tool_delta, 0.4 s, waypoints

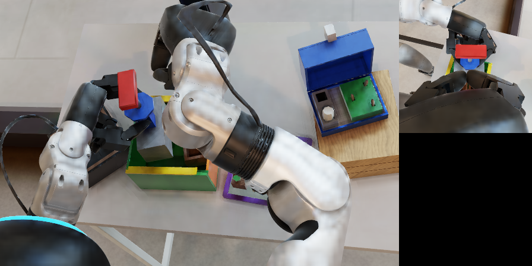R -189 607 380, -65 75 -10, -14 1 99, 0, tips -18 87 123, -17 91 119, -51 43 53. L -248 716 380, 80 58 12, -12 -5 99, 19, tips 19 69 125, 15 90 124, 47 33 51. Camera 854, -20 88 42, 97 23 0

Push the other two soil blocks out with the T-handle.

R520508530498498500500t500500500 L513501515500499502481t500500500i500500500
